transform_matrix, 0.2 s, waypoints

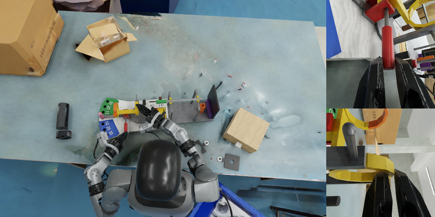R 327 131 129, 51 86 3, -1 -3 100, 8. L 216 185 56, 86 -37 -35, 8 -57 82, 13. Camera -30 9 983, 38 1 -92, 8 -100 2
right matrix: -0.858 -0.009 0.513 0.327 0.513 -0.026 0.858 0.131 0.006 1.000 0.027 0.129; gripper: 0.008
left matrix: 0.506 0.085 0.859 0.216 0.732 -0.569 -0.375 0.185 0.457 0.818 -0.350 0.056; gripper: 0.013

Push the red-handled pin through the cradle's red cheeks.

right matrix: -0.859 -0.013 0.512 0.327 0.512 -0.022 0.859 0.131 0.000 1.000 0.026 0.129; gripper: 0.000
left matrix: 0.505 0.084 0.859 0.227 0.732 -0.569 -0.375 0.187 0.457 0.818 -0.349 0.057; gripper: 0.000
